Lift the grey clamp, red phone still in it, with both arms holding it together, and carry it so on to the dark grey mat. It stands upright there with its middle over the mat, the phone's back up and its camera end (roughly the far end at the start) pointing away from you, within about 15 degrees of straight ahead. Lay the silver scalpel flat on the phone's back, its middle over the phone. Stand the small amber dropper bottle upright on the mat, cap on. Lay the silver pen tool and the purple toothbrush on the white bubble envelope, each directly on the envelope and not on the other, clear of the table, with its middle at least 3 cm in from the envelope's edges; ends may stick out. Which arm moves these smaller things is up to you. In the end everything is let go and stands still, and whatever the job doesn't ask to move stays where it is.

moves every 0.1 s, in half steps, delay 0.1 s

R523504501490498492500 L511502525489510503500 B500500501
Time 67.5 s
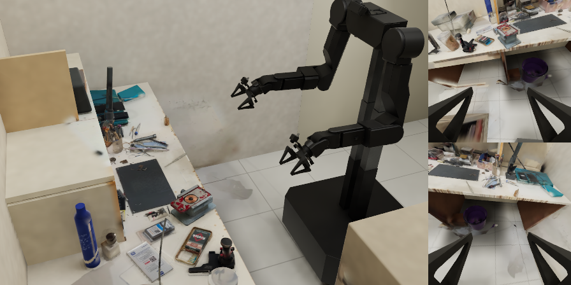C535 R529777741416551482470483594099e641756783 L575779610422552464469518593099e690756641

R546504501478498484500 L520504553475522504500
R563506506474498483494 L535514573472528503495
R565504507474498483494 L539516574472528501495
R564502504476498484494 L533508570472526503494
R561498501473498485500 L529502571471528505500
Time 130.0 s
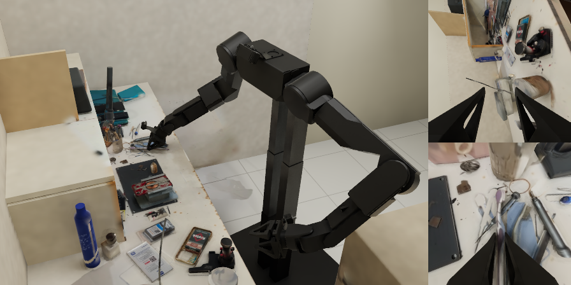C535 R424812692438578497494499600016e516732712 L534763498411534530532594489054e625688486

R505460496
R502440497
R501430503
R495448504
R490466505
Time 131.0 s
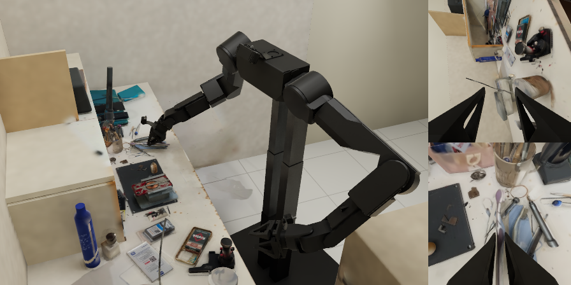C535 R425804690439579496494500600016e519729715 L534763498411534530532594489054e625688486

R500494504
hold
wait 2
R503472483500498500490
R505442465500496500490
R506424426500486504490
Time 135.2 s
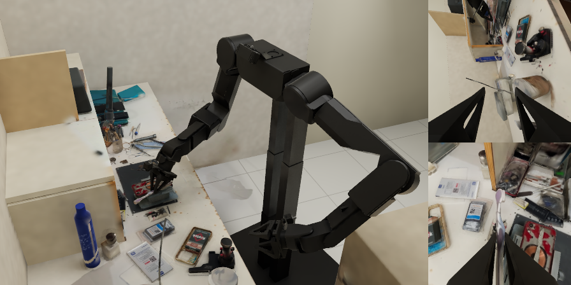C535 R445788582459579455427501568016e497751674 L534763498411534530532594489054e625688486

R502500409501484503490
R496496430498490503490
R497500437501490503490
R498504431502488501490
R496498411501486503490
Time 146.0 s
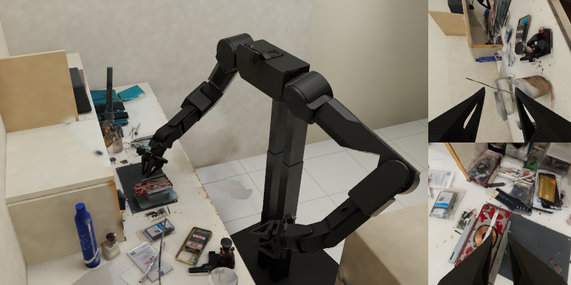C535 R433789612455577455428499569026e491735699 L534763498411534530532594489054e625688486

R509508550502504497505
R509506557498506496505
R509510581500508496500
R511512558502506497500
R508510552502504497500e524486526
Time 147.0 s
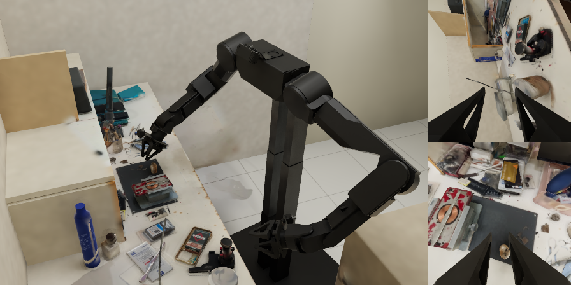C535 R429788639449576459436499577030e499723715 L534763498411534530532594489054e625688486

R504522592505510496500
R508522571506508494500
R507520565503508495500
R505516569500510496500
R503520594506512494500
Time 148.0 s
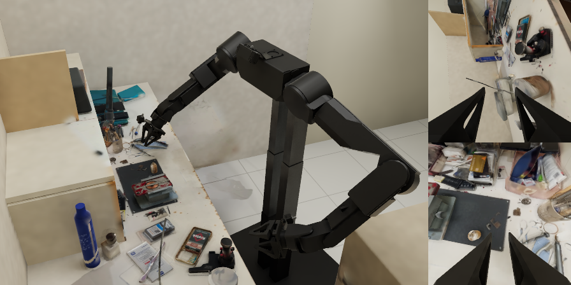C535 R424788668445575465446500584030e503711724 L533763498411534530532594489054e625688486

R507518568503508495500
R507514572500508496500
R503516598506512494500
R505518571506510494500e514490508
R506518567503510495500e515494507
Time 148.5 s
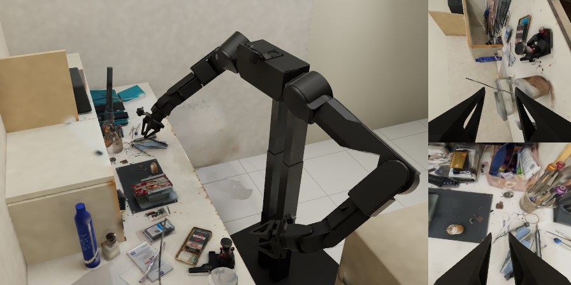C535 R422788683442576469452499588030e505706728 L533763498411534530532594489054e624688486

R506516574500510496500
R509524595503514495500
R513524574504510493500
R507526568503508495500
R505528569502508497500
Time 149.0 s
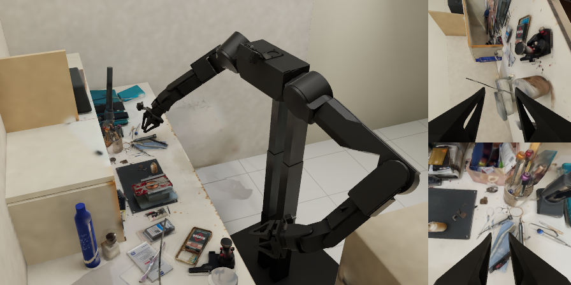C535 R420789696441576472457500590030e505704729 L533763498411534530532594489054e624688486

R503534579503512495500
R502528565502508497500
R497514538
R502518527
R504524521499502497500
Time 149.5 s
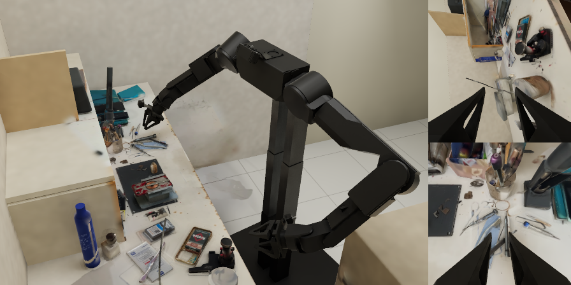C535 R419793709440576476461499592030e504704728 L533763498411534530532594489054e624688486

R502528523
R505526522
R509526520
R510524518
R508524517501504498500
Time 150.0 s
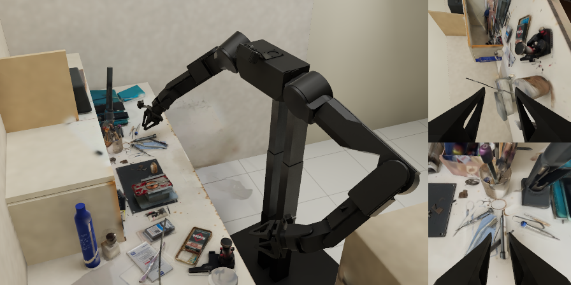C535 R418796712440576476462500592030e502706727 L533763498411534530532594489054e624688486

R509524515
R512524512
R515522507
R514518504
R514516499
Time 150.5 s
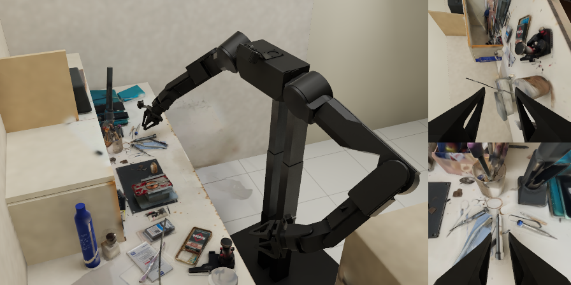C535 R417798715439576477463499593030e501707726 L533763498411534530532594489054e624688486

R514516499
R514516499
R511512502
R506506501
hold
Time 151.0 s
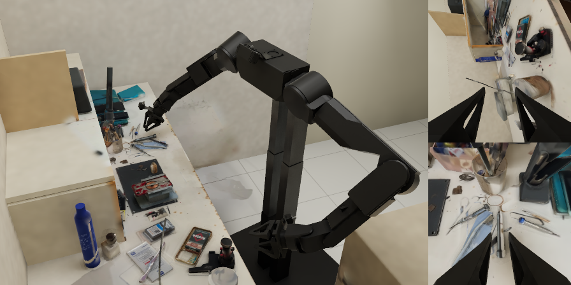C535 R419799715440577477464500593030e501708726 L533763498411534530532594489054e624688486

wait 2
R490522496
R482544496501496498500
R480560497
R488562509
R499550513
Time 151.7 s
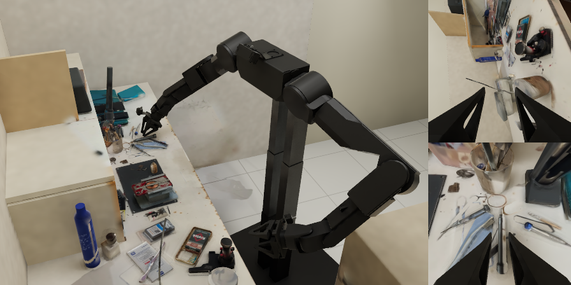C535 R415807713440576475460499592030e496713721 L533763498411534530532594489054e624688486

R504536512
R503516511
R499506509
hold
hold
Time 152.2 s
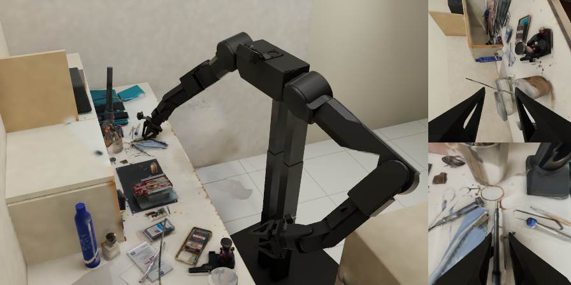C535 R416813715441577476462499593030e493717717 L533763498411534530532594489054e624688486

R498500499500500500470
R499500497500500500470
R498500499500500500484
R498500496499500502487
R498500499500500500487
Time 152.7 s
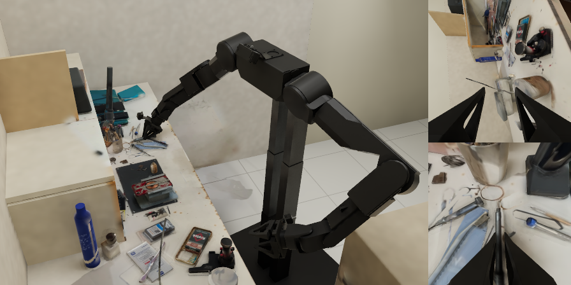C535 R416813715441577476462499593014e493717717 L533763498411534530532594489054e624688486

R500500500500500500487
R498476499
R500454500
R504438498
R496430502
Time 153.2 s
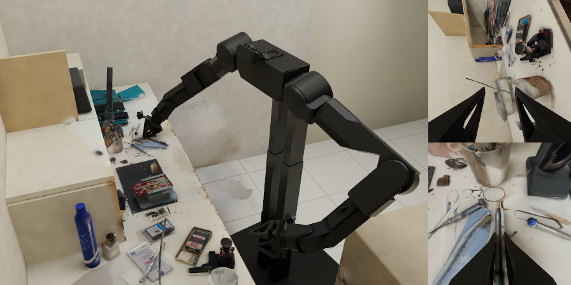C535 R417810714442578477463500593014e495716719 L533763498411534530532594489054e624688486

R490448496500496504490
R495474492
R502492497
R504496500
R504494500
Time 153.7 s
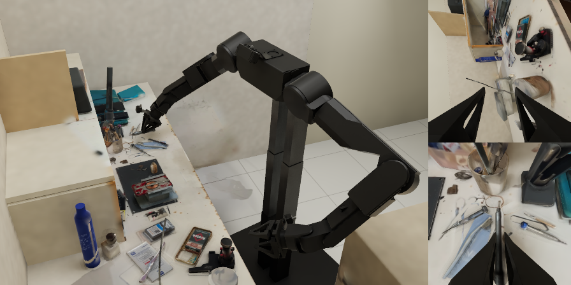C535 R415803714441577477462499592014e497711723 L533763498411534530532594489054e624688486

R504496500
R501496503
R498494503
R498494503
R499496502
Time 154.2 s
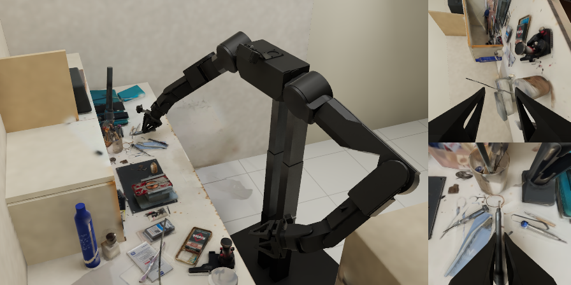C535 R416803714441577476462499592014e498710723 L533763498411534530532594489054e624688486

hold
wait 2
R502472482
R505444465500496500490
R508426423499486502490
R507426394498486503490
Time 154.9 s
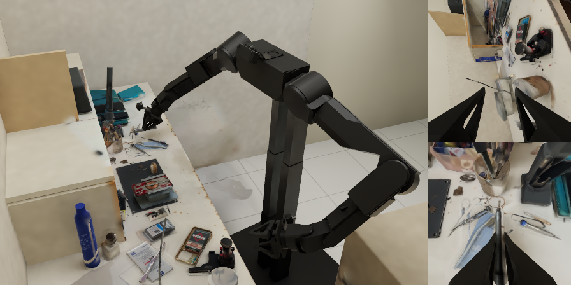C535 R417797712442578478463498593014e501707726 L533763498411534530532594489054e624688486

R511450382493484503490
R515476392494484501490
R513492414497490501490
R513498437497492501490
R516504432497492501490
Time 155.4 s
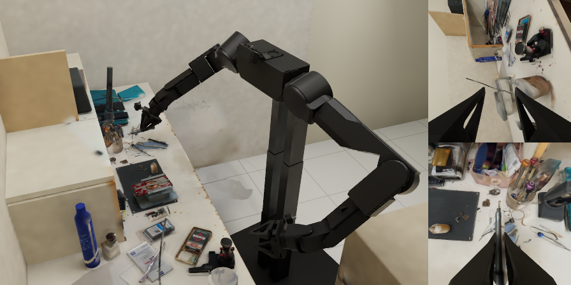C535 R419787691443578472455499589014e503704728 L533763498411534530532594489054e624688486

R510502426499492502490
R508498406493488503490
R503496427495492504490e505536484
R503498434498494503490e504536482
R507500424496492502490
